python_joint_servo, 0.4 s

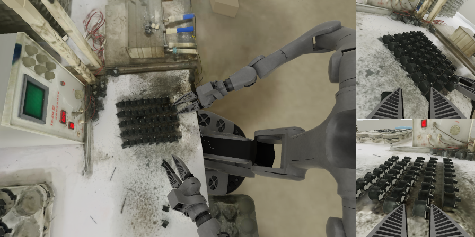R joints -120 -56 -2 -137 46 -18 -10, 479 -127 18, 81 44 -39, 48 -88 0, 37. L joints 110 62 -18 -131 -98 45 6, 461 122 79, 56 -65 -52, -43 -76 49, 43. Camera 431 134 885, 4 -24 -97, -98 -18 0
right.servo_j([-2.088, -0.983, -0.036, -2.390, 0.798, -0.313, -0.182])
right.gripper.move(0.037)
left.servo_j([1.917, 1.079, -0.322, -2.295, -1.705, 0.788, 0.099])
left.gripper.move(0.043)

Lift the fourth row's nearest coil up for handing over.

right.servo_j([-2.056, -0.971, -0.059, -2.380, 0.794, -0.325, -0.191])
right.gripper.move(0.022)
left.servo_j([1.786, 1.043, -0.161, -1.967, -1.982, 0.895, -0.169])
